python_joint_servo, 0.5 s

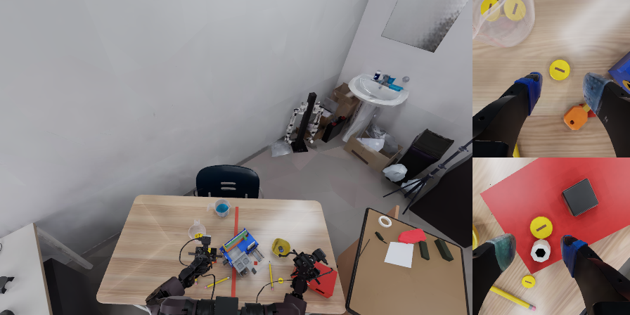R joints 5 15 23 96 5 -35 -76, 254 -345 118, 22 -31 -92, -82 -57 0, 39. L joints -22 -32 50 83 -46 33 30, 332 143 59, 60 -1 -80, -3 -100 -1, 36. Camera -66 -15 1238, 67 3 -74, 5 -100 1
right.servo_j([0.088, 0.266, 0.399, 1.679, 0.087, -0.609, -1.328])
right.gripper.move(0.039)
left.servo_j([-0.382, -0.561, 0.872, 1.449, -0.801, 0.583, 0.530])
left.gripper.move(0.036)

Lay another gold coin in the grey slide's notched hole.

right.servo_j([0.095, 0.248, 0.417, 1.676, 0.069, -0.588, -1.327])
right.gripper.move(0.040)
left.servo_j([-0.384, -0.498, 0.823, 1.360, -0.777, 0.535, 0.542])
